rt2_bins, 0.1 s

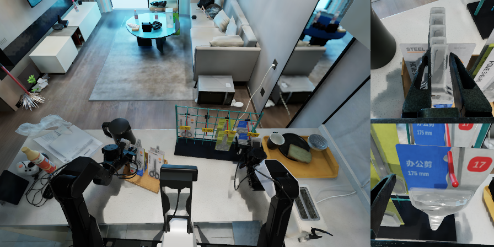R 484 -317 267, 98 -5 -19, -5 -100 0, 101. L 425 265 213, 83 -26 -50, -31 -95 0, 18. Camera -43 -19 1051, 62 2 -79, 6 -100 1

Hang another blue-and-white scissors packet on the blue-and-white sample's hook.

0 118 129 129 128 129 128 1 125 129 135 128 128 128 255
